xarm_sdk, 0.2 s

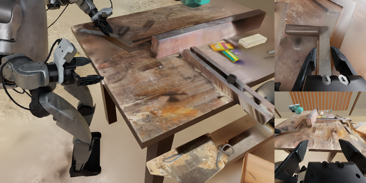R 235 -273 140, 88 39 -27, 40 -92 -5, 82. L 286 185 13, 58 -32 -75, -47 -88 2, 33. Camera 296 -749 497, 10 71 -70, 99 -13 1
right.set_servo_cartesian([235.3, -273.1, 139.8, -169.9, -74.1, 13.7])
right.set_gripper_position(850)
left.set_servo_cartesian([285.7, 184.8, 13.1, 178.6, -41.5, -26.8])
left.set_gripper_position(343)

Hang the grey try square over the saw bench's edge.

right.set_servo_cartesian([237.8, -267.6, 140.5, -157.1, -73.0, 4.4])
left.set_servo_cartesian([285.4, 184.7, 26.6, 178.7, -41.1, -26.8])
left.set_gripper_position(0)
